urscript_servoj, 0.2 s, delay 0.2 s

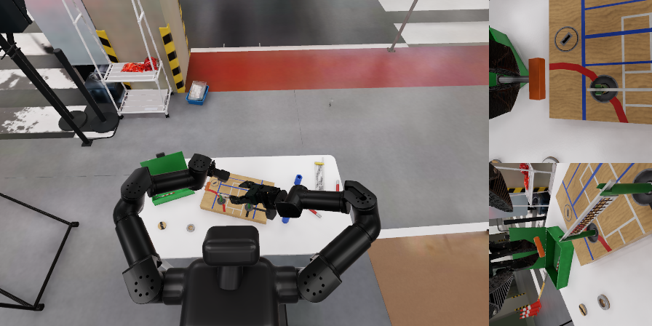R joints -105 -53 125 -123 82 -2 9, 449 10 231, 42 74 -52, -79 58 20, 77. L joints -101 31 -114 -96 7 50 -70, 526 181 153, 10 19 -98, -96 28 -5, 9. Camera -108 -42 1327, 55 -1 -84, -2 -100 -1
servoj([-1.8390, -0.9242, 2.1834, -2.1504, 1.4316, -0.0360, 0.1620]) # right
rq_move(48) # right
servoj([-1.7577, 0.5409, -1.9964, -1.6746, 0.1298, 0.8664, -1.2139]) # left
rq_move(232) # left

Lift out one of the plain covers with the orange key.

servoj([-1.8105, -0.8843, 2.2056, -2.0960, 1.6143, 0.0208, 0.0997]) # right
rq_move(50) # right
servoj([-1.7762, 0.5660, -1.9251, -1.7984, 0.1701, 0.9258, -1.2020]) # left
rq_move(255) # left
